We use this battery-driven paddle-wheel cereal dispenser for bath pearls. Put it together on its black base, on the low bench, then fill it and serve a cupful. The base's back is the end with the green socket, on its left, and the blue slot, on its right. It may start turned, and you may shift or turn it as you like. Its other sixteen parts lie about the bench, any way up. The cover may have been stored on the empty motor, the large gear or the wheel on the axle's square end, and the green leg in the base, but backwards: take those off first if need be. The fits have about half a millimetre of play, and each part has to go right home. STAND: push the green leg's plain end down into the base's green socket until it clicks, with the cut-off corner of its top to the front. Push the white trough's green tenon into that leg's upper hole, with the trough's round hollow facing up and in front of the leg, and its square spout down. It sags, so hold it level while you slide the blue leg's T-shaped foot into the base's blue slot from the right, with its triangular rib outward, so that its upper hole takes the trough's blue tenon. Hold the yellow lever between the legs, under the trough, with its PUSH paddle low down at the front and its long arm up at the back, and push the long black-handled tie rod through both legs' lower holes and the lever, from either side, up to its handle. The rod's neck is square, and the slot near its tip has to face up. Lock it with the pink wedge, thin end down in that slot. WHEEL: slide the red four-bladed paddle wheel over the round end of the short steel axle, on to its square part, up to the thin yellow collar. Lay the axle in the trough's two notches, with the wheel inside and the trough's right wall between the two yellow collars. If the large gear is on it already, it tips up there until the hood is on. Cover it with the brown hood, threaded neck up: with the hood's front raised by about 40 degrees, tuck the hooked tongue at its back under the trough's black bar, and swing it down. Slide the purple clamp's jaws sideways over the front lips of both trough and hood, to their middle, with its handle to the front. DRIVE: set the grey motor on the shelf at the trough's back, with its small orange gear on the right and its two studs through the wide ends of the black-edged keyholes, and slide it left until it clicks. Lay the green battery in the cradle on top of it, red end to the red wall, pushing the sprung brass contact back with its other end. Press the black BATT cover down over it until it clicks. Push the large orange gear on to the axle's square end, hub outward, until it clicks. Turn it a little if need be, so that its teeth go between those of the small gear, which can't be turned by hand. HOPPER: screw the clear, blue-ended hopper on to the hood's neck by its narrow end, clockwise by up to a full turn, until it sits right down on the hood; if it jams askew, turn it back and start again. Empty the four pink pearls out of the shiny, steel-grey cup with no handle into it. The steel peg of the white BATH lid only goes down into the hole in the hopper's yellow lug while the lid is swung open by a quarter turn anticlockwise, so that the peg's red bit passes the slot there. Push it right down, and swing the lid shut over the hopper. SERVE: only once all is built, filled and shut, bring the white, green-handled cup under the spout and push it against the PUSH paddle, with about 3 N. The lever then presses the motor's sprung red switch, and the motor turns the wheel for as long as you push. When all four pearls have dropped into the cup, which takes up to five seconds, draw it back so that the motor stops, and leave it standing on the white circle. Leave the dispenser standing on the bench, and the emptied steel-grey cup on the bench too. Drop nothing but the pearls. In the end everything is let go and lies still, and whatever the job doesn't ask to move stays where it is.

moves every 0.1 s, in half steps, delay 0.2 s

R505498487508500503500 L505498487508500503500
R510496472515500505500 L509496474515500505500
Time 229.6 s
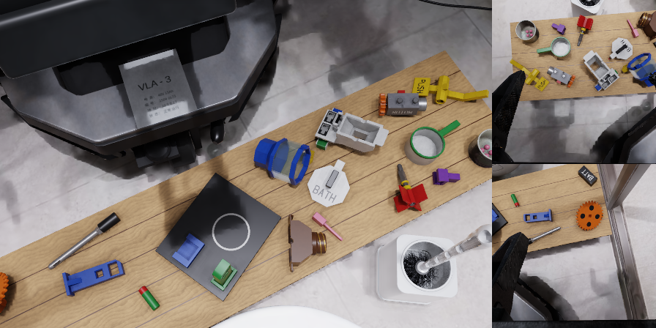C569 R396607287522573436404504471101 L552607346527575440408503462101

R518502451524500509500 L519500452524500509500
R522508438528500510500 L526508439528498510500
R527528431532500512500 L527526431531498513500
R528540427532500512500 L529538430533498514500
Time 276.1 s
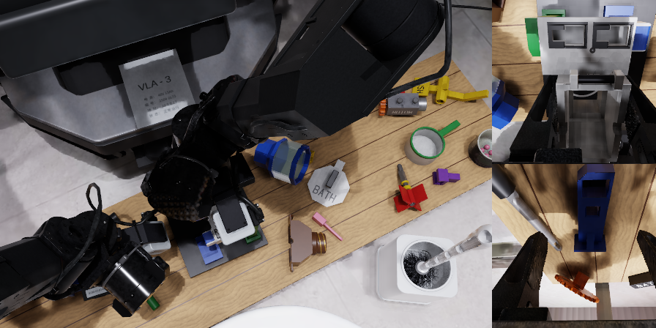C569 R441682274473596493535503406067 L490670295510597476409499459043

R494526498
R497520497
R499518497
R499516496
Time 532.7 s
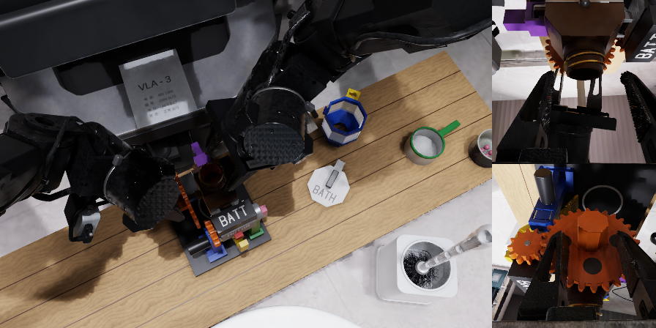C569 R474661295531595497455517587038 L489648302458587473546495411054

R503514497 L494514500
R503514499 L492514499
R505516498 L492516499
R505514498 L491518501
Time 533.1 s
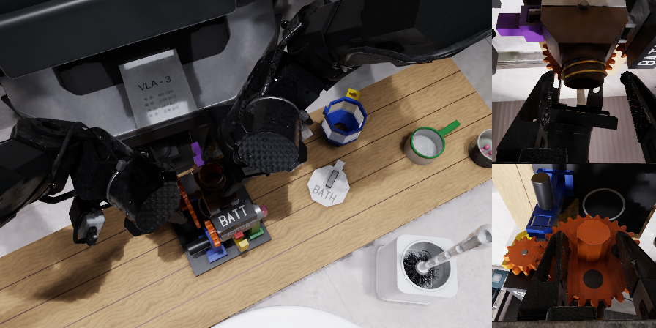C569 R474664295532595497455518588038 L488650301458586473546495411054

R503508497500500500462 L493512502500502500460
R501504498500500500462 L497508503500502500460
R501502496500500500477 L499502502502500501460
R501502498500500500479 L499502502500500500465
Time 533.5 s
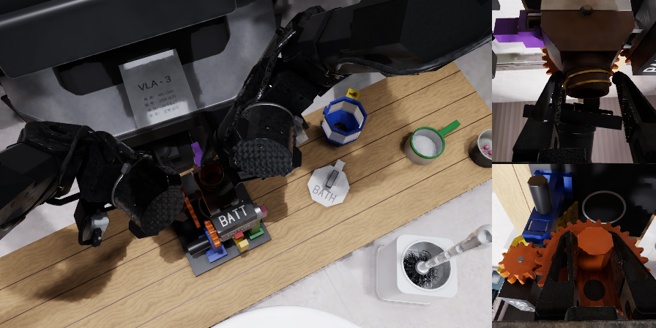C569 R475666295533595498455518588023 L487652301457586473545495411038

R501502498500500500479 L499502502500500500465
R499502497499500502479 L499502502500500500465
hold
hold
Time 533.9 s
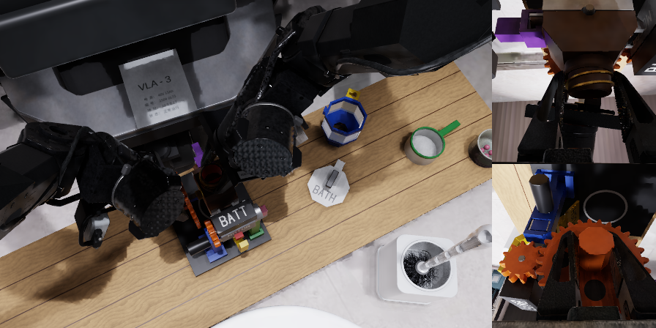C569 R475666295533594498455518588022 L486652301457586473545495411036

hold
hold
R501500503494500498490
R503500503489500494490
R503500503487498495490
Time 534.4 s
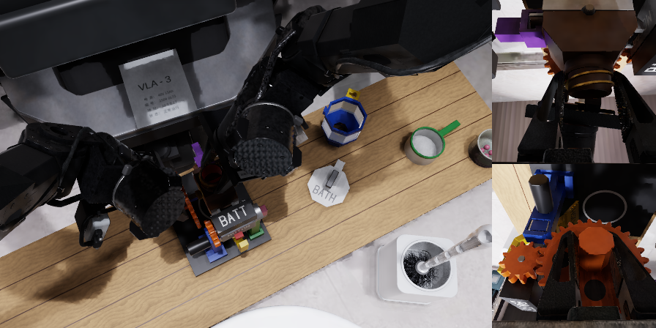C569 R476666295533594497455518587022 L486652301457586473545495411036

R503498503485494499490
R506498506491496501490
R512498509
R516500510
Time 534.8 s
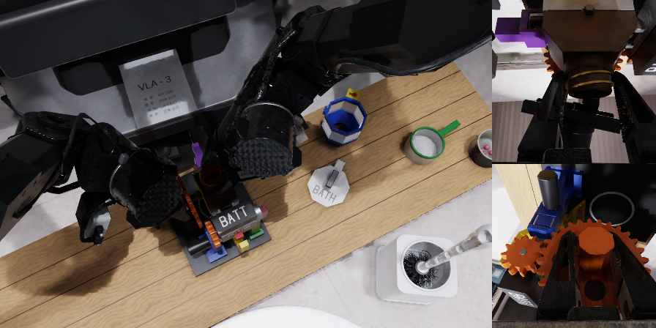C569 R476666294535593490454526585022 L486652301457586473545495411036

R516500508501502498490
R516498508
R516500508
R511500506
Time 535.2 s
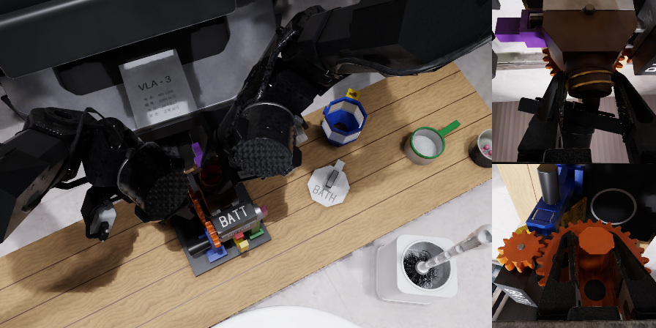C569 R478666295534593489454527584022 L486652301457586473545495411036

R509500505
R509500505
R509500503
R508500503
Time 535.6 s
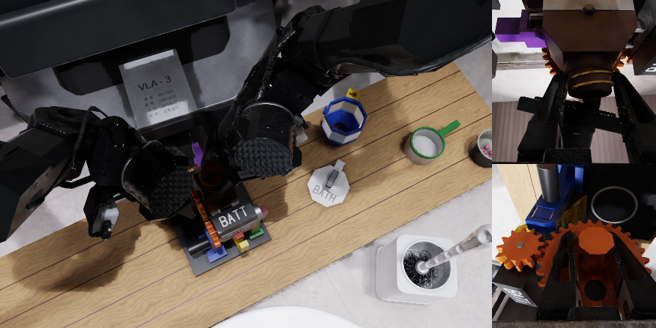C569 R478666295533594489454527585022 L486652301457586473545495411036

R508500503
R509500503
R509500505
R509500505
R509500503
R509500503
R509500505
R509500503
R503500503
R499500504
R501500504499500497514 L500502500502500501515
R502498505501498498514 L500502500502500501515
R502498505501498498512 L501502498500500500513
R501498504 L501496498
R499498504 L500496500
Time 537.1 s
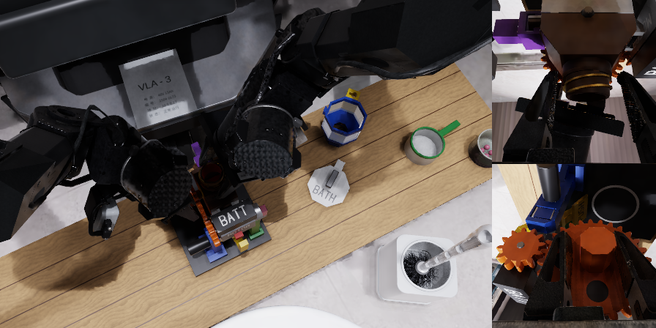C569 R479666296535593488455528585033 L486653301457586473545495411049

R499498504 L500496500
hold
R496486501 L505484504500500500505
R492476499 L512470509500500500505
R484454503 L521448514500500500534
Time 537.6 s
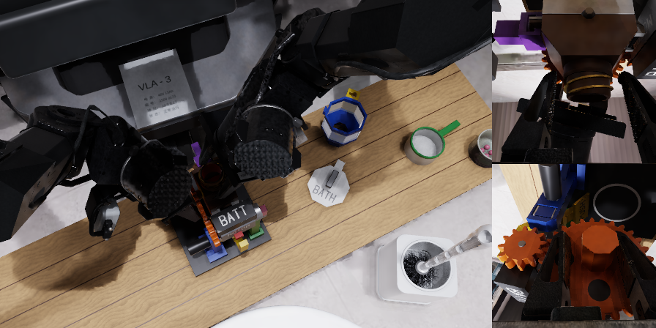C569 R479666295535593488455528585034 L487653301457587474545495411051

R478438507 L527434520500500500532
R483456507 L517454512497500501519
R492482504 L505480504
R497498503 L498500506
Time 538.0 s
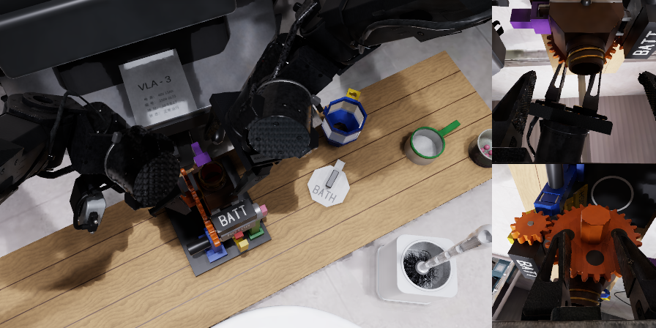C569 R476657296536593489454528584034 L491644304457587473545495411084

R495502502 L497500503
hold
hold
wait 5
R484484496510500495520 L516508508496512492500
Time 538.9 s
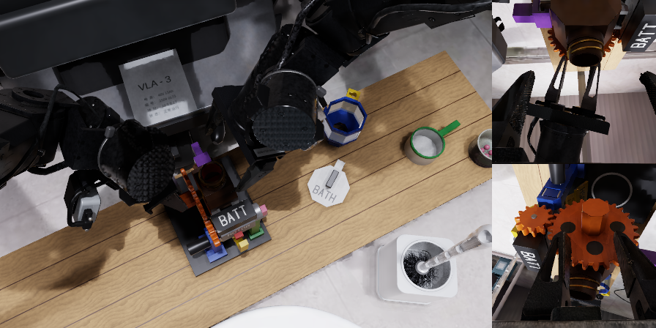C569 R476656296536593489454528584034 L491642304457586473545495411086

R469468493519500490520 L532516518493524485500
R449444482527502484540 L552526527490536475500
R439432480534504482534 L564530534488544468500
R431428479535504481535 L569534540491546467500
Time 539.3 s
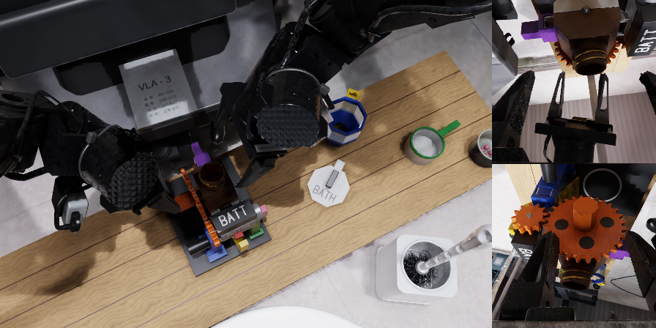C569 R472652297540592498454522586059 L494644307460588475532488406086

R431428479533504478519 L568534541492548469500
R443444482525504484509 L568534541494550470500
R456458482517504487500 L570536542498550471500
R478478490509502493500 L567536543499550472500
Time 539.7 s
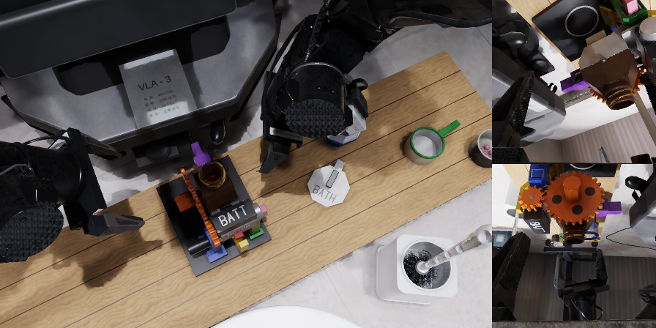C569 R460639294553583519458506591099 L506651314471594480492476403086

R489494494 L568534541501550475500
L567534545504552476500
L571536545504552476500
L569536544507552479500
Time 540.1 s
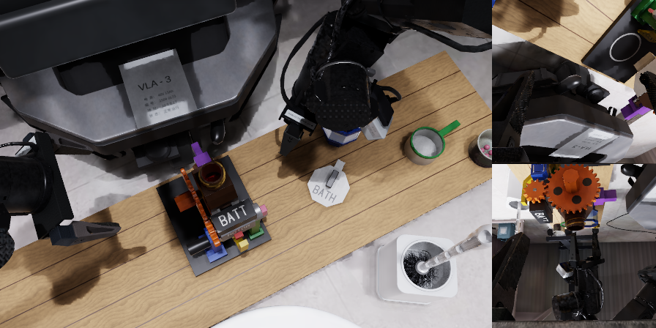C569 R456635293557579523460502592100 L518657322483598486451479415086

L570536547509552480500
L569536544509552480500
L570536547511552483500
L550532533510534489500
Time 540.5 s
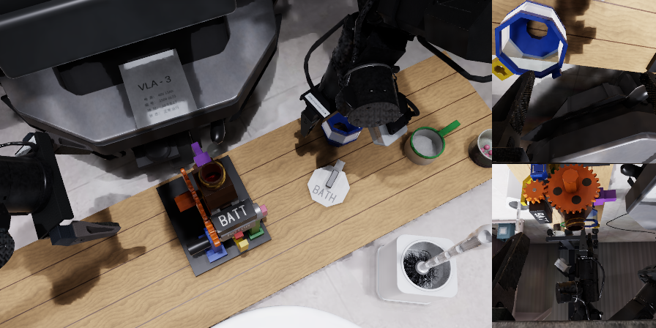C569 R456635293556579523460502592100 L531664330493600494419491442086

L532528518506514494500
L513520505501506496500
L509514499
L503506499
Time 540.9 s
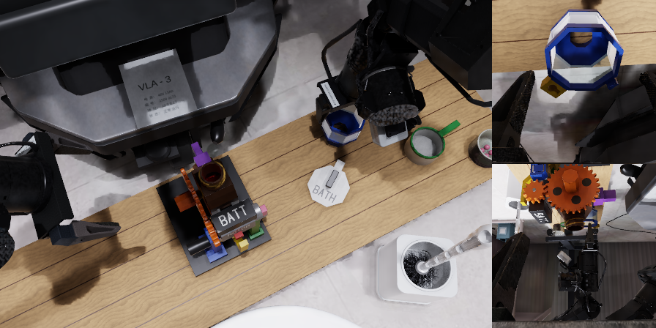C569 R456635293556579523460502591100 L539669336499600500408499462086

L503502497
L503502497
L503502497
L503500499
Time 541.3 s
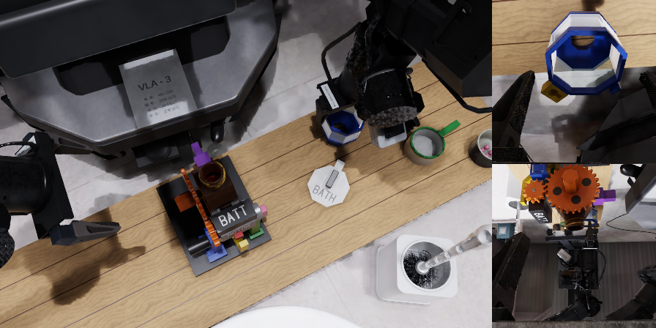C569 R456635293556579523460502591100 L539670336499600500408500462086

L503500499
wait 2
L504516501
L504528501
L502532505
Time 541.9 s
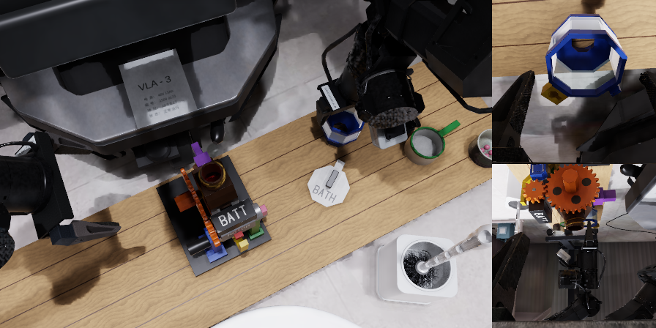C569 R456635293556579523460502591100 L539671335500600500408500462086

L501526503
L501522503
L499518502
L499516502
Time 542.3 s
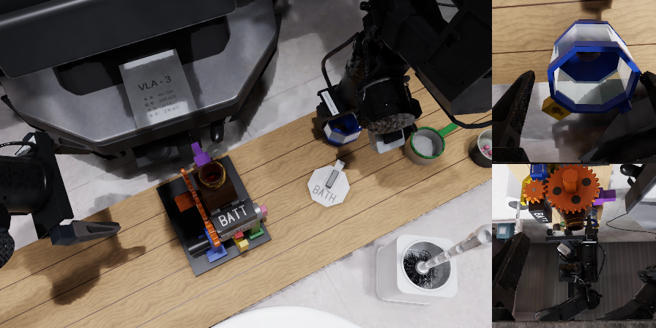C569 R456635293556579523460502591100 L540676336501600500408501462086

L498516499
L498518499
L498514499
L498506499499500502460
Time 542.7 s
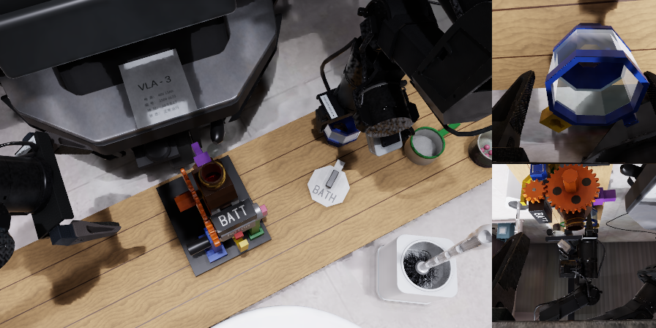C569 R456635293556579523460502591100 L540679336501600500408501462086

L500502500499500502460
L500500500500500500460
L501500503500500500460
L499500502500500500460
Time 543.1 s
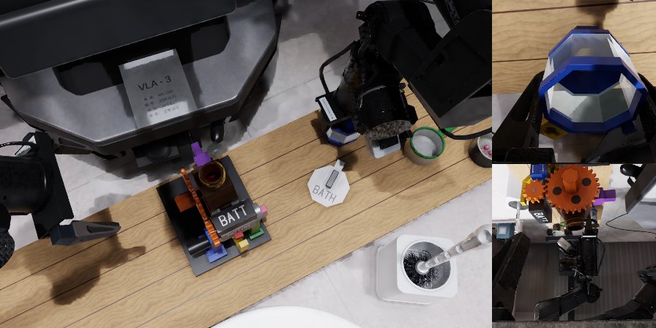C569 R456635293556579523460502591100 L540680336500600500408500462064

L500500500500500500460
hold
hold
hold
